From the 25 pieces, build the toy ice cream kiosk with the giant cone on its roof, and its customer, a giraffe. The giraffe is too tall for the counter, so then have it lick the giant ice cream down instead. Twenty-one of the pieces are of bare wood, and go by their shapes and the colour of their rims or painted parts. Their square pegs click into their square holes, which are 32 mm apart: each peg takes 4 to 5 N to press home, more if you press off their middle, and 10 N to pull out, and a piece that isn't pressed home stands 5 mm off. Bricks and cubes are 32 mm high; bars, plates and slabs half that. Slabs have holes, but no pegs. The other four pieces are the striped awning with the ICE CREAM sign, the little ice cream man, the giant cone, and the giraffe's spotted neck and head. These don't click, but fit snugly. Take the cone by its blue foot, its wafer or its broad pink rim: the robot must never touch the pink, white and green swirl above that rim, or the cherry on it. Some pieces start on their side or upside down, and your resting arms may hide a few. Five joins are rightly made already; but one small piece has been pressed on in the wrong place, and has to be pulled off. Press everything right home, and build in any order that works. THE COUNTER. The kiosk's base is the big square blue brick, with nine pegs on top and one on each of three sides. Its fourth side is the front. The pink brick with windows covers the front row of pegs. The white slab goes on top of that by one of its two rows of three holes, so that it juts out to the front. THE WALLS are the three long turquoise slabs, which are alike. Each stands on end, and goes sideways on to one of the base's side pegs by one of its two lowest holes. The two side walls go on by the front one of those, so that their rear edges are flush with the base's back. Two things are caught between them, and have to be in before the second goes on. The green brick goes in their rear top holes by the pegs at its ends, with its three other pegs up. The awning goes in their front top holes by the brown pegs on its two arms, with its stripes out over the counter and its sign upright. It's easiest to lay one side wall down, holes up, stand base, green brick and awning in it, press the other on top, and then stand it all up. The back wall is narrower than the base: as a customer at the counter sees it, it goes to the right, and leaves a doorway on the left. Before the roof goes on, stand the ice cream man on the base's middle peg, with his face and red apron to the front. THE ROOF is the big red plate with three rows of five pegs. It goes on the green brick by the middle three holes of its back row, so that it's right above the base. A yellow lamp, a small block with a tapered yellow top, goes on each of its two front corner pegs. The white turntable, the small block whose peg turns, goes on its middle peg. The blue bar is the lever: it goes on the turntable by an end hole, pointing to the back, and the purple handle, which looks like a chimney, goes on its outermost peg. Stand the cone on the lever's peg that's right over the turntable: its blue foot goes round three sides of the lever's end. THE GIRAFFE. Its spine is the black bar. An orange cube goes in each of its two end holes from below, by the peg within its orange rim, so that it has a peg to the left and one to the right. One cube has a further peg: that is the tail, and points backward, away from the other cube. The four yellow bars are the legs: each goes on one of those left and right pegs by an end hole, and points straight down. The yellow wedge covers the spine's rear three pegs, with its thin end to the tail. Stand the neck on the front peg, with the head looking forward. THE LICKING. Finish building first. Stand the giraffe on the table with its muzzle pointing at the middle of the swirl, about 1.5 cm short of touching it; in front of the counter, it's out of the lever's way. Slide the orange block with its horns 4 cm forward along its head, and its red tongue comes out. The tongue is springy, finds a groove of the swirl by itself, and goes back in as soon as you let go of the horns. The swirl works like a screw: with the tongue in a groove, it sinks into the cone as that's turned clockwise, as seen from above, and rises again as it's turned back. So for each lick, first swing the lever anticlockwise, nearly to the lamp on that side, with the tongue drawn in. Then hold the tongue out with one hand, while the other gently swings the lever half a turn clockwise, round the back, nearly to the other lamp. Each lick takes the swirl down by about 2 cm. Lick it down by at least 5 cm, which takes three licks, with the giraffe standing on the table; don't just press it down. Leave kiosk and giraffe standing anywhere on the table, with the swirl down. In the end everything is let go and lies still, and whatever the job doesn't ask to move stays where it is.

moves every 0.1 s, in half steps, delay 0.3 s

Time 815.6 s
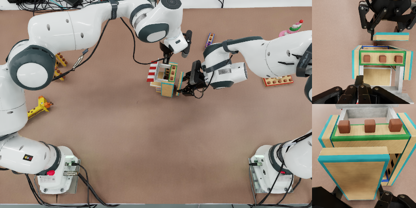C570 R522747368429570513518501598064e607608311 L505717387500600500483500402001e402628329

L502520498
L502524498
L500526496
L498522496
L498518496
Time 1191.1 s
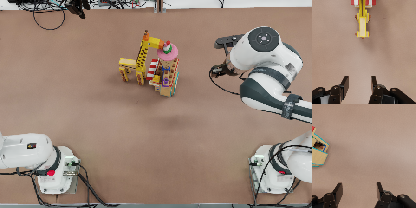C570 R568691356504597524599492514064e646597255 L423650398497600498474498403044e378597291

R544500505 L508484500504500492500
R536500503 L504484498502500494500
R530498502 L504488498
R528498502 L506488498
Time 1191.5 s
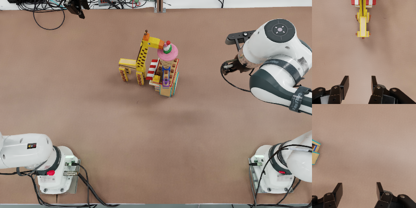C570 R577692359504598521599493515064e648598254 L424649398498600499474499403044e378597290

R526496502 L506490498
R524496502 L506490498
R524496502 L506490498
R524496502 L506490498
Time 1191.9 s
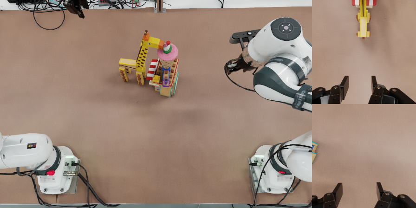C570 R580693360503598521599494515064e649598253 L423649398498600499474499403045e377597290

R520496500 L506490498
R518494500 L504490498
R514494498 L502490500
R512494498 L502494500
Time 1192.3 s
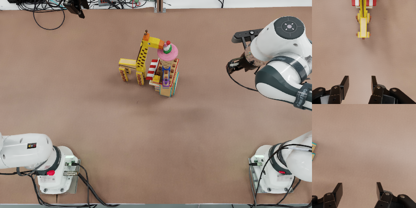C570 R582693361503598520599494515064e649598253 L424649398499600499474499403045e377597290

R512494498
R512494498
R512494498
R512494498
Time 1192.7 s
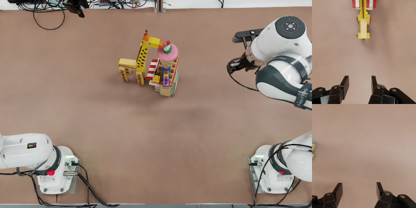C570 R582693361502598520599494515064e649599253 L424648397500600500474500403045e377597289

R510494496
R508494496
R504496496
hold
